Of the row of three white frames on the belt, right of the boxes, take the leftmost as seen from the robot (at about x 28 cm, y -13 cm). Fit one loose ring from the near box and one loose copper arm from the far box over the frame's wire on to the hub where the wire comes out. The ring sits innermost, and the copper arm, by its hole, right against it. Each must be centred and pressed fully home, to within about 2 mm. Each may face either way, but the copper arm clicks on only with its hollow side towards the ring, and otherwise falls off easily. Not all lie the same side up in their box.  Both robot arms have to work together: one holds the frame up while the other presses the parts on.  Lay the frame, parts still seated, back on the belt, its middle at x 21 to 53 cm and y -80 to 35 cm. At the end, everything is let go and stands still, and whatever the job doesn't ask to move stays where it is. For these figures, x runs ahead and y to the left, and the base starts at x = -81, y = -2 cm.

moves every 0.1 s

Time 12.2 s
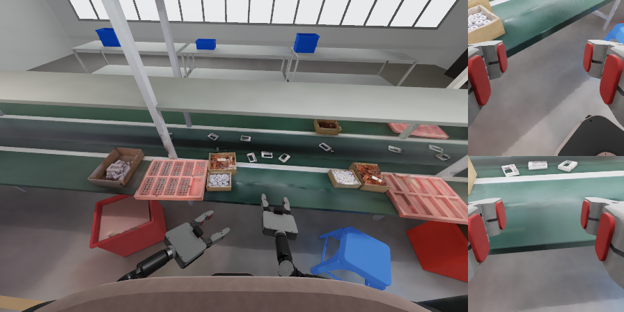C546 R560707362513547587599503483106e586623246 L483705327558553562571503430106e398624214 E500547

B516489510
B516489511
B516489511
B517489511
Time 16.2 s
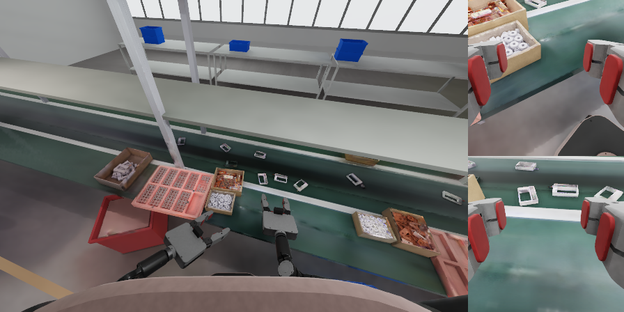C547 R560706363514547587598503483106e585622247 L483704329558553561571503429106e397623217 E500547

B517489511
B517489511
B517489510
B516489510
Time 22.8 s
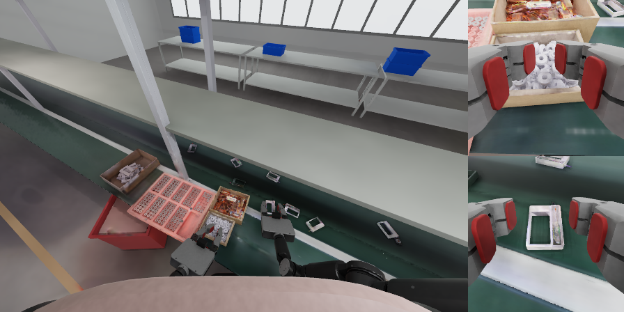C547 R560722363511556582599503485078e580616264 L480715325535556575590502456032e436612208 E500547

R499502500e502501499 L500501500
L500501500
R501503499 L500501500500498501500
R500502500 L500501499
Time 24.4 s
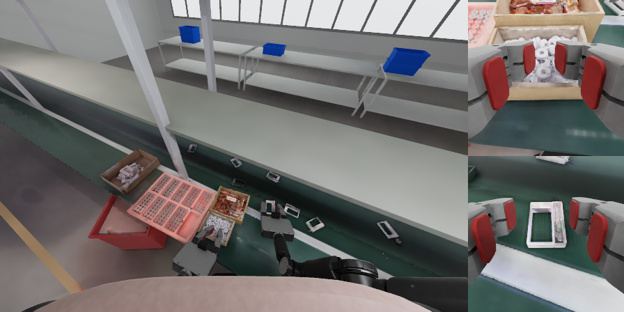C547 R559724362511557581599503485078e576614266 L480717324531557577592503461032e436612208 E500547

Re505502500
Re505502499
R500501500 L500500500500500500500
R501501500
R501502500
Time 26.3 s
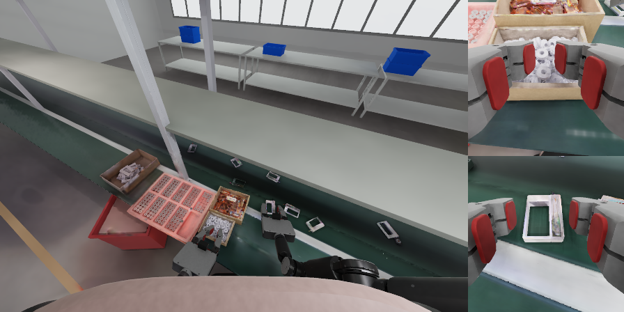C547 R560727361510559580599504485078e577614266 L480717324530556577592503462032e436612208 E500547

L499501500
L499502499
L499502499
L500502500
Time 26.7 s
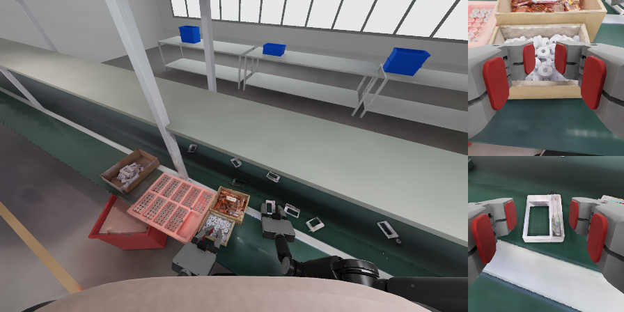C547 R560727361510559580599504485078e577614266 L479718324530557577592503461032e435612209 E500547

L499502500
L499502499499499500500
L499502499e503499501
L499502500
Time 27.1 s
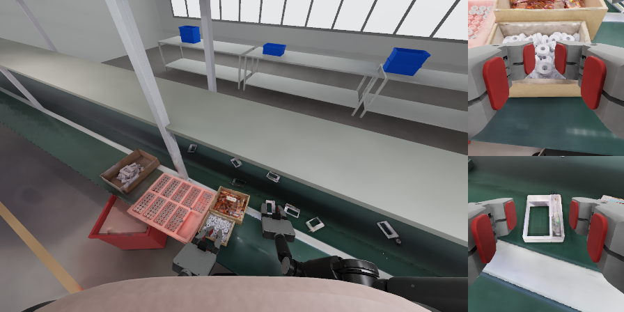C547 R560727361510559580599504485078e577614266 L479718324530557576592503462032e435612209 E500547

L499502500
L500502500
L500503500
L500503500
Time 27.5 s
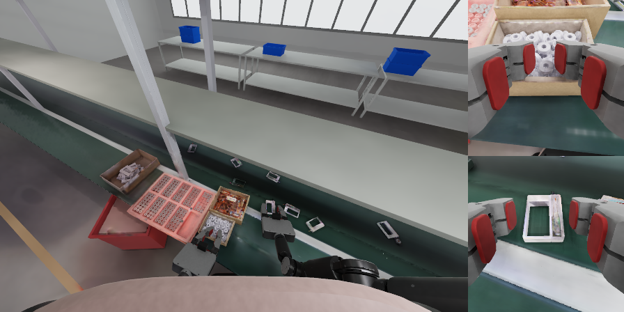C547 R560727361510559580599504485078e577614266 L479720324530557576593503462032e434613210 E500547

L500502500
L500502500
L500502500
L500502500
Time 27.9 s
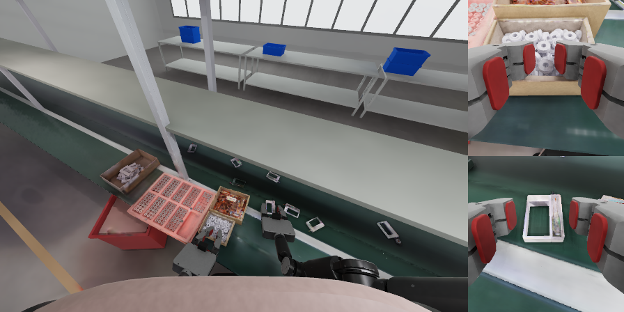C547 R560727361510559580599504485078e577614266 L479720324530557577592503462032e433614210 E500547

L500502500
L500500500
hold
hold
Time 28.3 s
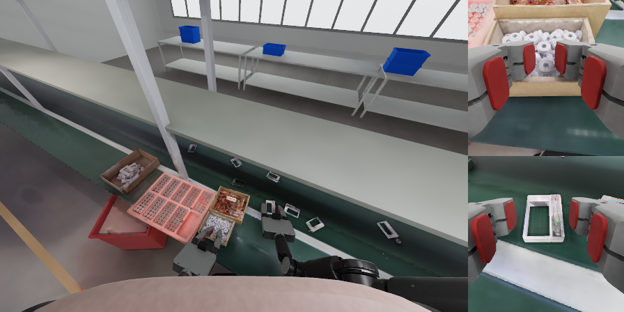C547 R560727361510559580599504485078e577614266 L479720324530557577592503462032e432614210 E500547

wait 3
L500500499
L501500497
L501500497
hold
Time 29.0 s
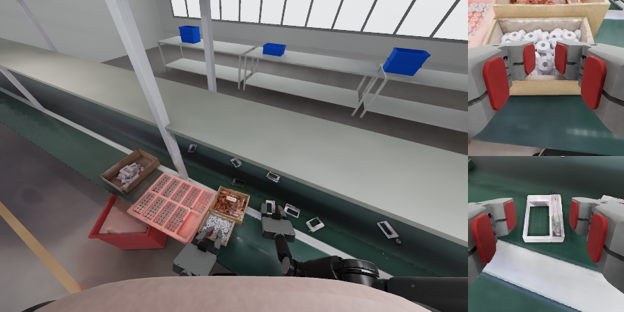C547 R560727361510559580599504485078e577614266 L479720324530557577593503462032e432614210 E500547

L500501499
L499502500
L500502500
L500500500
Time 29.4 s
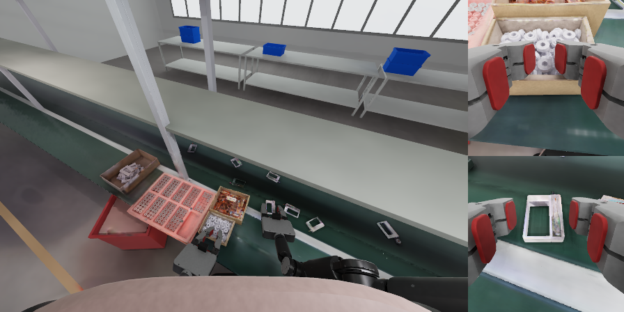C547 R560727361510559580599504485078e577614266 L479721324530557577592503462032e432615210 E500547

L500500500
hold
hold
L500501500500500500490
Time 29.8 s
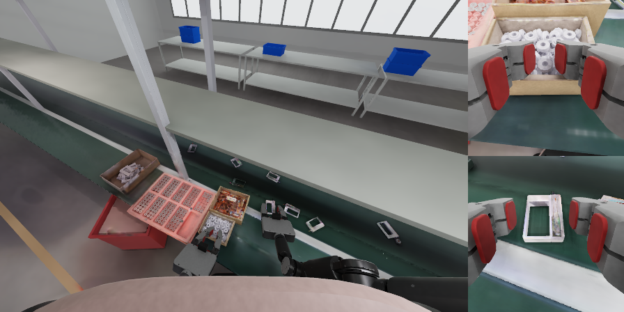C547 R560727361510559580599504485078e577614266 L479721324530557577592503462028e432615210 E500547

L500502500500500500490
hold
hold
hold
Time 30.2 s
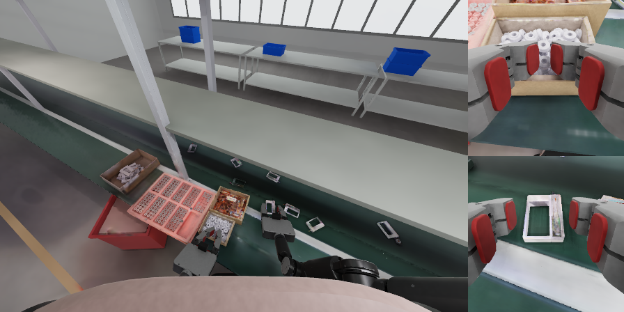C547 R560727361510559580599504485078e577614266 L479721324530557577592503462022e431615211 E500547

hold
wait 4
L500500499500500500517
L500499500500500500517
L500500501500500500505
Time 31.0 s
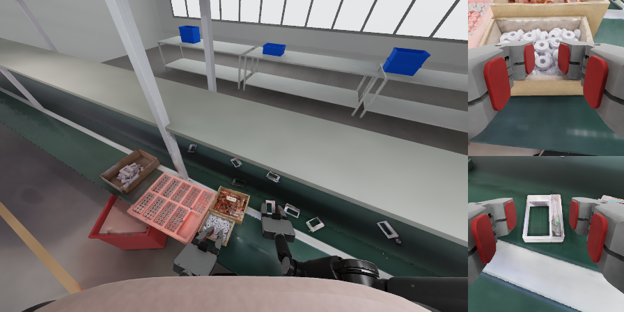C547 R560727361510559580599504485078e577614266 L480721324530557577592503462039e431615211 E500547

L499500502
hold
L500500501
L501500501
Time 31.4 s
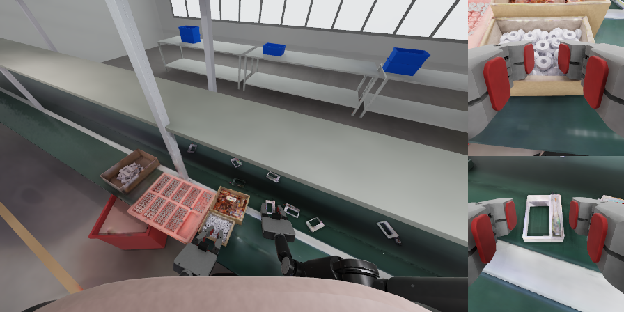C547 R560727361510559580599504485078e577614266 L480721324530557577592503462039e431615211 E500547

L501501502
hold
L501500502
hold
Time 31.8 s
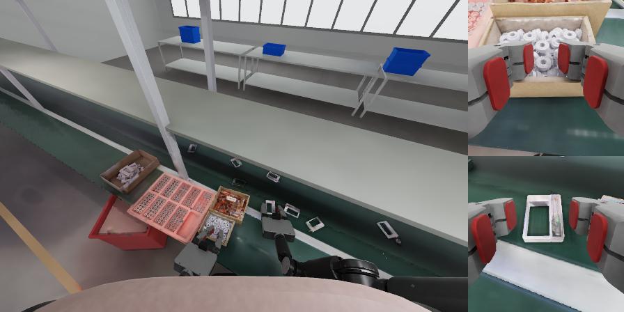C547 R560727361510559580599504485078e577614266 L480721325530557577592503462040e431615212 E500547

L500500501
Le494503501
Le494503500
hold
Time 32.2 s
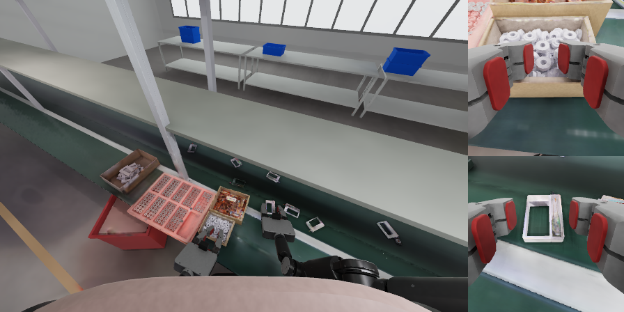C547 R560727361510559580599504485078e577614266 L480722325530557577593503462040e430616212 E500547

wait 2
L500500501
L500500502
L500500503
L500500503
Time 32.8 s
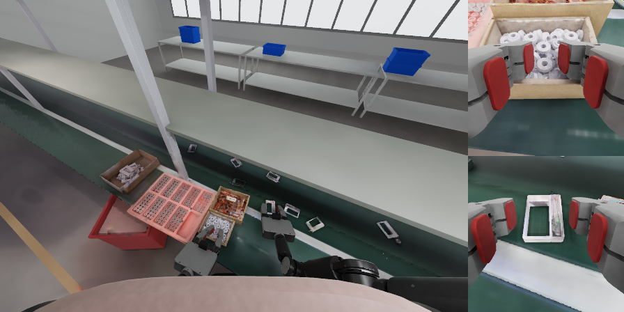C547 R560727361510559580599504485078e577614266 L480722326530557577592503462039e430616213 E500547

hold
hold
hold
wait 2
L500500500500500500482
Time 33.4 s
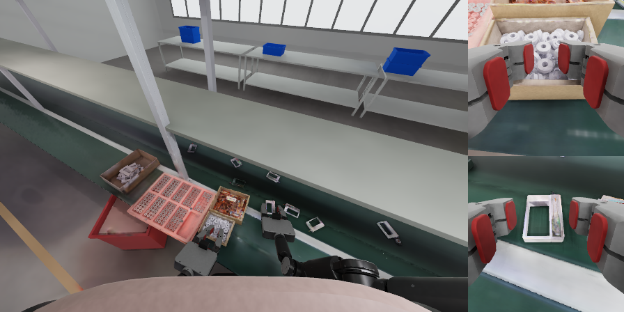C547 R560727361510559580599504485078e577614266 L480722326530557577592503462032e430616213 E500547

L500501500500500500482
hold
L500501501
hold
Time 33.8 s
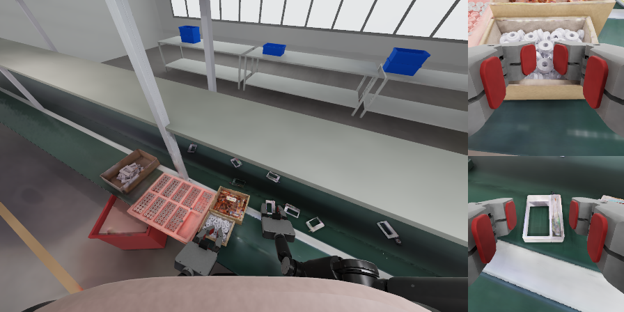C547 R560727361510559580599504485078e577614266 L480722326530557577592503462022e430616213 E500547

hold
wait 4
L500497500
L500493500
L500488500500502500500
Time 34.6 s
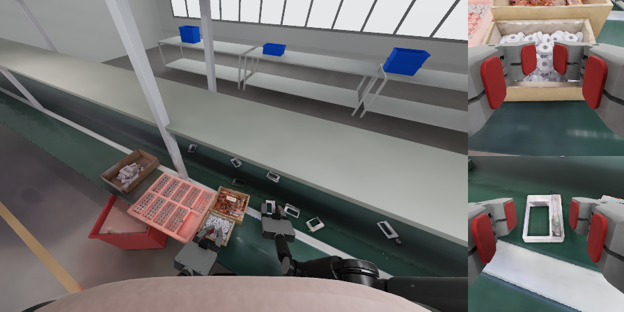C547 R560727361510559580599504485078e577614266 L480720326531557576592503461022e432615212 E500547

L500484501500504500500
L498484501499509500500
L500485501499514501500
L499486503500516502500
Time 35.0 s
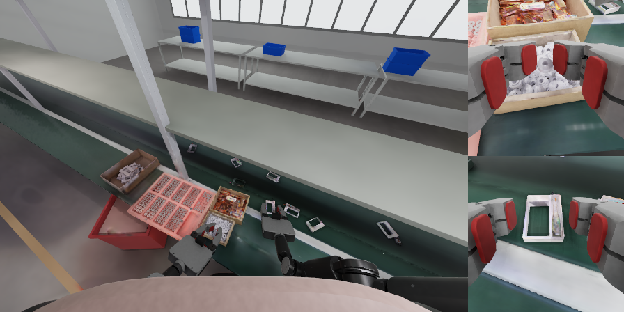C547 R560727361510559580599504485078e577614266 L481713326543557569584503446022e434613210 E500547

L499486504500516500500
L498490504501511500500e467516504
L499493504501507501500e470513502
L502497500500505501500
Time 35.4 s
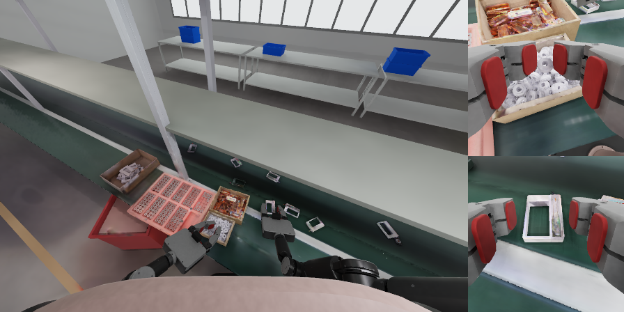C547 R560727361510559580599504485078e577614266 L480710327553558562575502434022e424618211 E500547

L501498501
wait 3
R500501500
hold
R501502501502500500500
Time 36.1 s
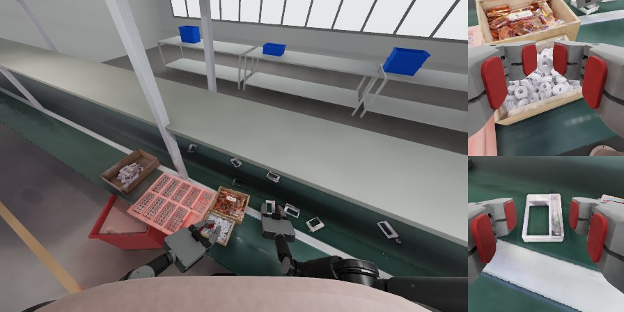C547 R561727362510558581599504485078e577614266 L480709327553558562575503433022e423618211 E500547

R500502501e501508498
R500504500
R500503500
R501503501501501499500
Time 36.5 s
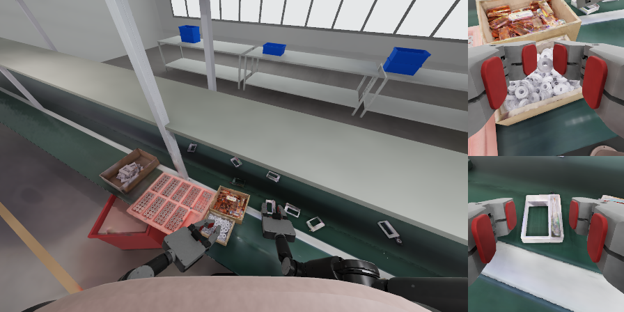C547 R559726358510558581599504485078e575615262 L478708324553558562574503433022e421618208 E500547

R500503501
R499504500
R501503500
R500504500
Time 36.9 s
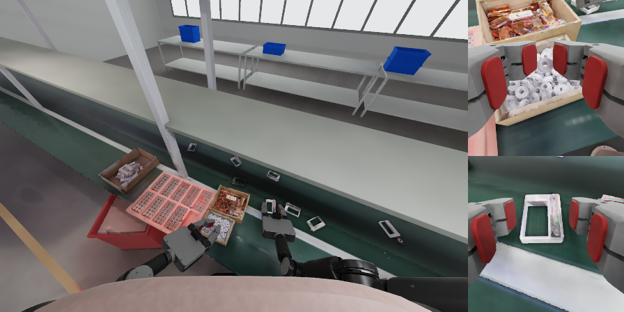C547 R559725359511557581599503484078e574614262 L478707324553558562574503433022e422618207 E500547

R499503500
R500503499
R500503500
R500503500
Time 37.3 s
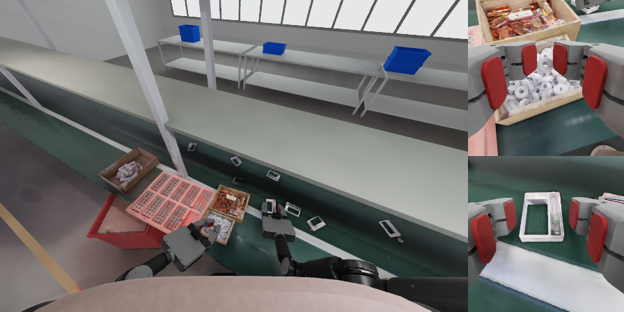C548 R562727354513557581598503482078e576616257 L480708321554558561573503432022e423619205 E500547

R500502500
R500503500
R500503500
R500504500
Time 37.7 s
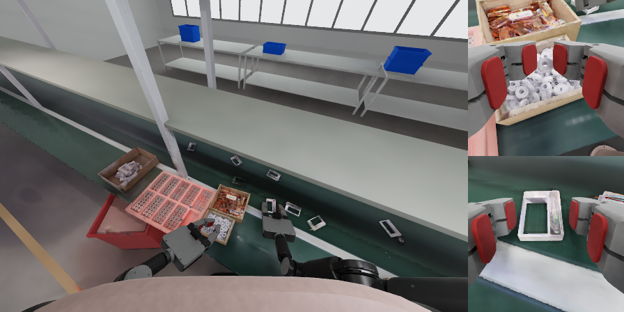C548 R562727354513557581598503482078e576616257 L480707321554558561573503432022e424619204 E500547

R500502500
R500502500
R500503500
R500503500
R499503500
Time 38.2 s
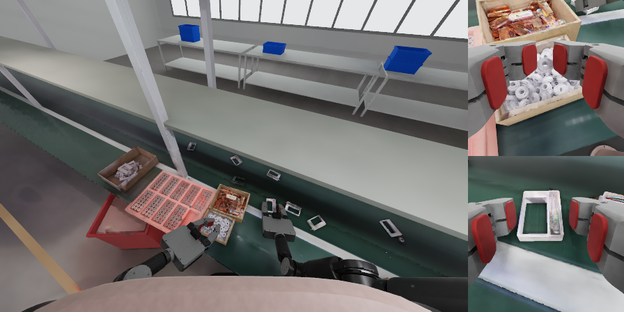C548 R562727354513557581598502483078e576616257 L480706321555558561573503432022e424618204 E500547

R500500500
hold
hold
hold
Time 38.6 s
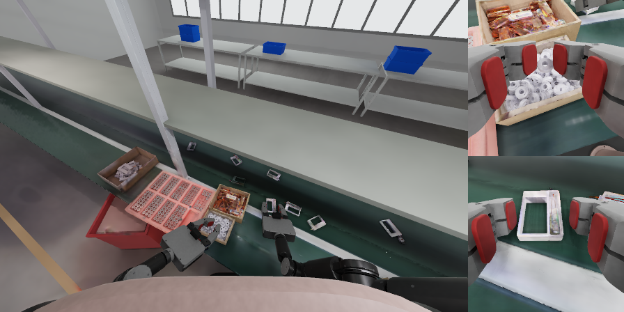C548 R562727354513557581598502483078e576616257 L480706321554558561573503432022e424618204 E500547

hold
R500501500500500500488
R500501500500500500488
R499501501500500500485
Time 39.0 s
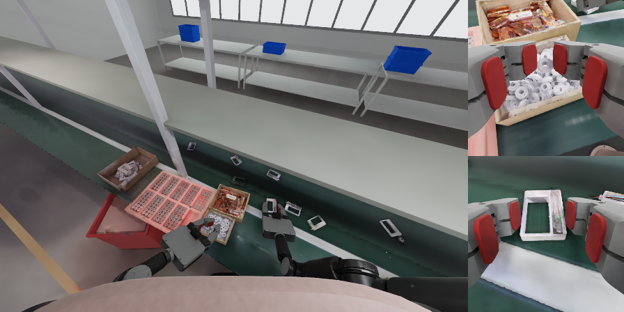C548 R562727354513557581598503483060e576616257 L480706321555558561573503432022e424618204 E500547

R500501502500500500488
R500501503500500500492
R500502503500500500491
R500501503
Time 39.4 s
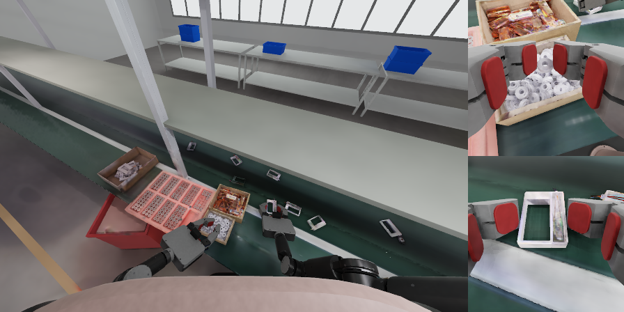C548 R562727355512558581598503483039e576616258 L480706321554558561573503432022e424618204 E500547

R500502502
R500502502
R500502502500500500491
R500501502500500500488
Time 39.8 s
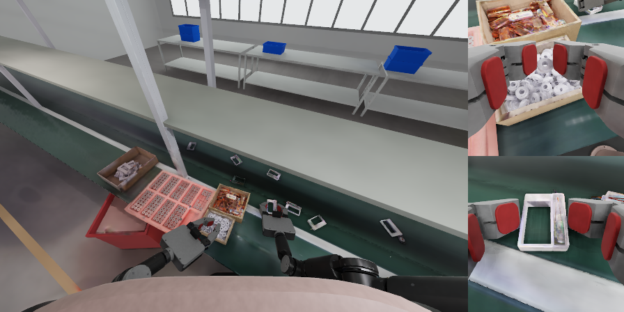C547 R560726361512557581599503484034e575615263 L478704325554558562574503433022e424617207 E500547

R500501502
R500501502
R500502502
R500501503
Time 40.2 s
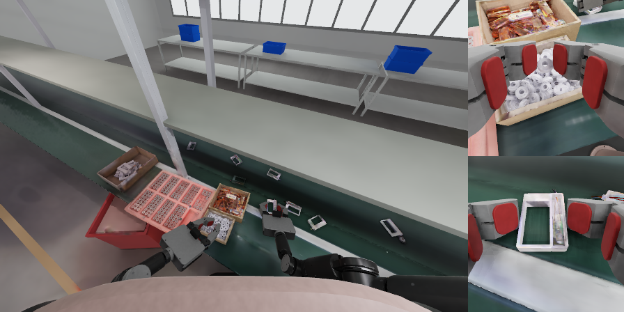C547 R560726361511557581599503484033e575615264 L478704325554558561574503433022e425617207 E500547

R500501503
hold
hold
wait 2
R500497500
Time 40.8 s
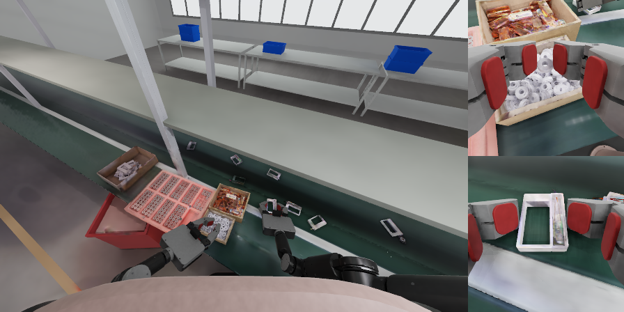C547 R560725362511557581599503484033e575614264 L479703325554558561574503433022e425617207 E500547

R499494499
R499486499e504489499
R499481498
R500477498
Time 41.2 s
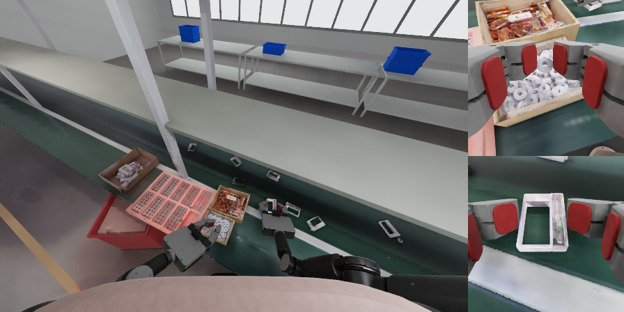C547 R558723361511557581599503485033e576613263 L479705324554557562574502433022e422617207 E500547

R499477498
R499483499 L498505500
R499489499 L497508500
R501496499 L497510500
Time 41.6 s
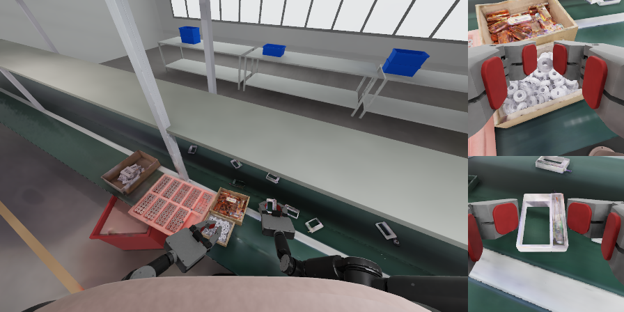C546 R560721365511557582599503484033e579613266 L481709328554557561574502433022e421617214 E500547

R501497500e520517483 L497508499e496504501
Re520519483 L498507500e498506500
R506502499 L499507501
R501502499 L500504500
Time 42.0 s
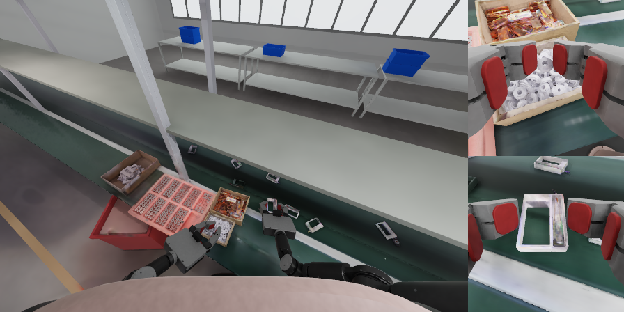C546 R561720365511557581599503484033e583616262 L480710328554558561574502433022e420617214 E500547

hold
hold
hold
hold
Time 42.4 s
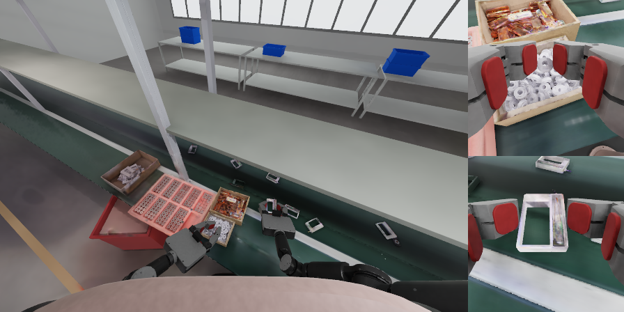C546 R560720365511557581599503484033e583616262 L480710328554558562574503433022e420617214 E500547

hold
hold
R496497496501498500500 L500497501499500499500
R492494493503497501500 L500493502498500497500
R496498493502498501500 L500494503
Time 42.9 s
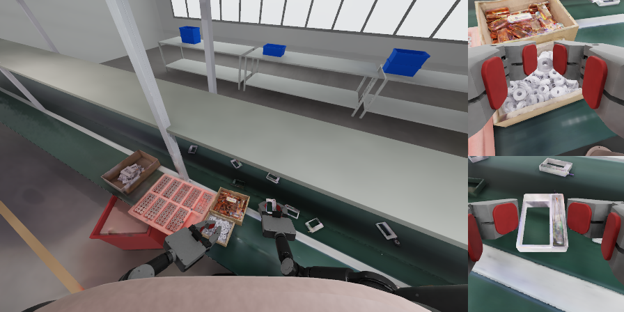C546 R559719363509555583599504487033e586618259 L480709328555558560574500433022e419618215 E500547

R495497493502497501500 L500495502499500498500
R493495492502496501500 L501493502498500497500e491503501
R493495491502496501500 L501492503498500498500e490504502
R492495491503497501500 L502493502498500498500
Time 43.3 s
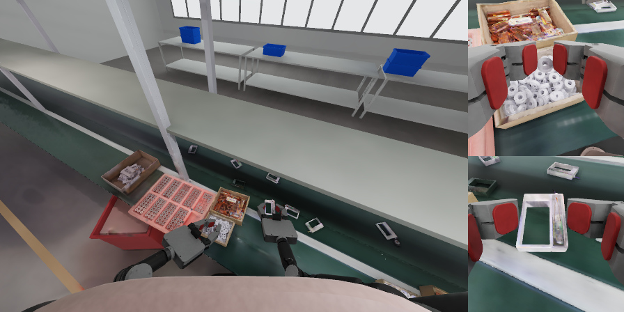C546 R556716360504552585600506492033e591621253 L480706329557557559574495433022e417618215 E500547

R492495490503497501500 L501493503498500497500
R492495491502496501500 L501493503498500497500
R493496492502496501500 L501493503498500498500
R492495492503497501500 L501492503498500497500
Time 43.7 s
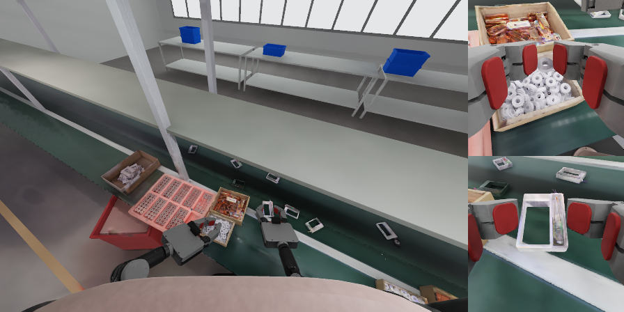C546 R552713357498548587600508498033e594622250 L481703330560557557574489433022e415619216 E500547

R492495491503497501500e504503488 L501492503498500497500e488504504
R492494491503496501500e507503486 L500492503498500498500e489504504
R494495490502496501500 L501492502498500497500
R492495491502496501500 L501492502497500497500
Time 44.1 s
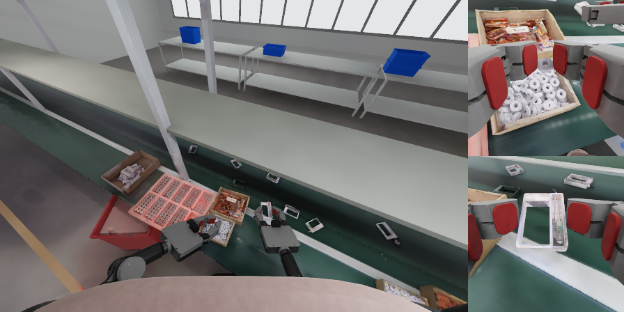C546 R549710353492545589600509504033e596623246 L481699331562556555573483434022e412620218 E500547

R495496494502497501500 L501494502
R494496493502497501500 L501494503499500498500
R493495492503497501500 L501493503498500497500e492503505
R492495491503497501500 L500492503497500497500
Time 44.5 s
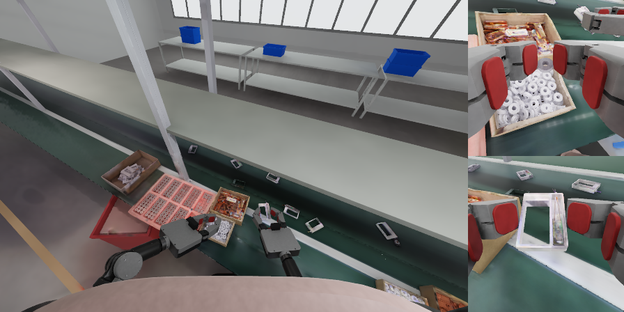C546 R545708350487541590599510509033e598623244 L482696332564556553573479435022e411621220 E500547

R491494491503496501500 L501492503498500497500
R491494491503496501500 L501492504498500497500
R492495491502496501500e503501491 L501493503498500497500
R494497493502497501500e503501491 L500494503499500498500
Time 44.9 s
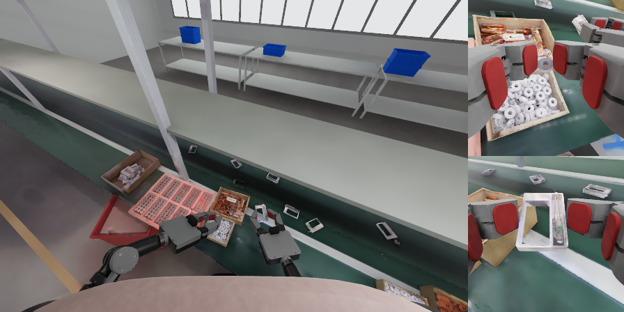C546 R541705346481537591598511516033e600624242 L482693333566555551572473435022e409621222 E500547

R495496493502497501500 L500494502498500498500
R492495492502496501500 L501493503497500497500
R492494491503496501500 L501493503497500497500
R491494492503497501500 L501492503498500497500
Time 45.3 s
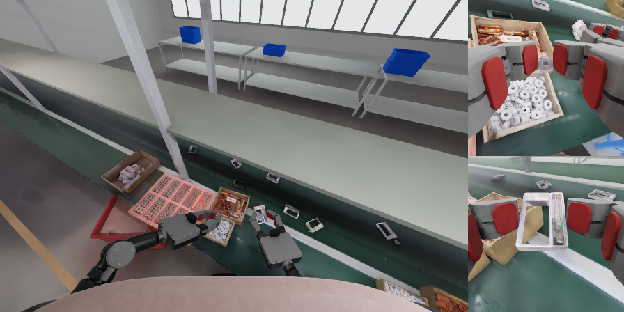C546 R538702343476533591597512521033e601624241 L483689334569554549570468437022e407622225 E500547

R491495492503497501500 L501492503498500497500
R492495491503496501500 L501492504498500497500
R494496493502497501500 L501494503498500498500
R493496494502497501500 L501494503498499497500
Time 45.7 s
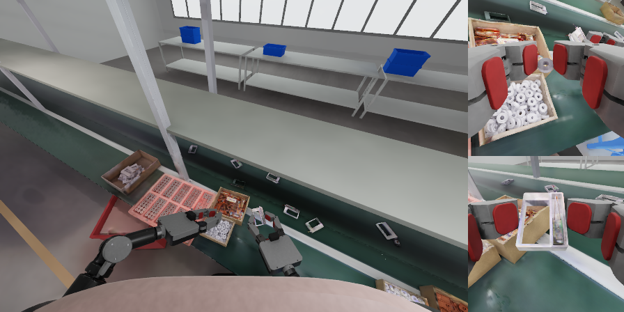C546 R535700339471529591596513526033e601624241 L483686335571553547569463438022e406622227 E500547

R491495493503495501500 L501492503497499496500
R491494493503495502500 L501492503497500497500
R490494493503496502500e497500499 L501492504498500497500
R490494493503496501500e495500500 L501492504497500497500
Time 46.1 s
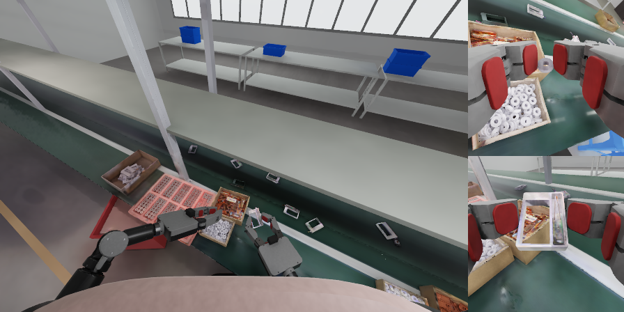C546 R530697336463523590593513534033e600623243 L484683336573551545567456440022e405623230 E500547

R492494494503496501500 L501492504497500497500
R490495494504495501500 L502491504498500496500
R491495494504495501500 L502491503497500496500
R489495494503495501500e487497515 L501491504497500497500
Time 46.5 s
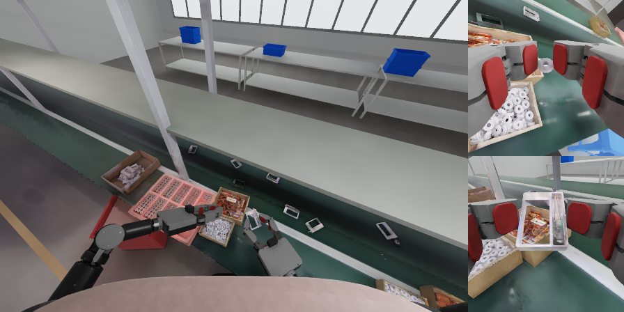C546 R526694333457518588590513541033e596623248 L484678338576549543565450442022e403623233 E500547

R489494495504495502500 L501491504497500497500
R488494494504494502500 L501492504497500496500
R492497495503496501500 L501494504498500497500
R491495495503496501500e495502506 L501493503498500497500
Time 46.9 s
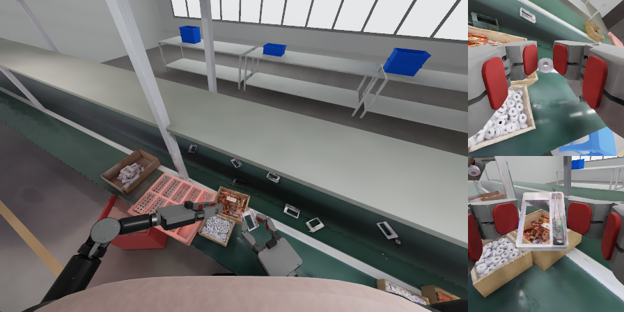C547 R523692330449513585586513549033e595624251 L485675338578547542562444445022e403625235 E500547

R489496495504495502500 L502492503498500497500
R489495494505494502500 L501492503497499497500
R490496494504495501500 L501493504498499496500
R489494495504495502500 L502492503498500497500
